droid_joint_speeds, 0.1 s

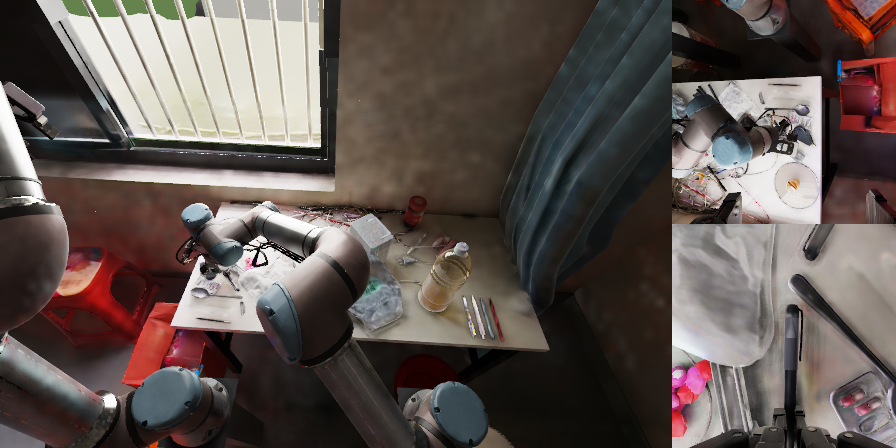R joints 138 -42 70 -117 -90 5, 413 353 24, 1 1 -100, -70 72 0, 8. L joints 120 -78 41 -46 -108 32, 383 580 568, 5 -34 -94, 1 94 -34, 88. Camera -103 -30 938, 64 0 -77, 4 -100 3

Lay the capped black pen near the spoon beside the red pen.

[0.00, 0.00, -0.03, 0.02, 0.00, 0.00, 1.00, 0.00, 0.00, 0.00, 0.00, 0.00, 0.00, 0.00]
